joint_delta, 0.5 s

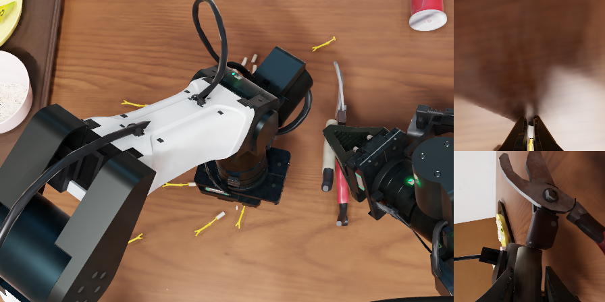R joints 29 98 17 58 -15 87, 310 -34 87, 66 66 -37, -30 -22 -93, 20. L joints -34 111 64 -46 1 -22, 265 74 14, -4 2 -100, -21 -98 -1, 4. Camera -8 -1 868, 36 11 -93, 6 -99 -10

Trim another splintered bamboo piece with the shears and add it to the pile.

R500500500500500500480 L505456563415499376496
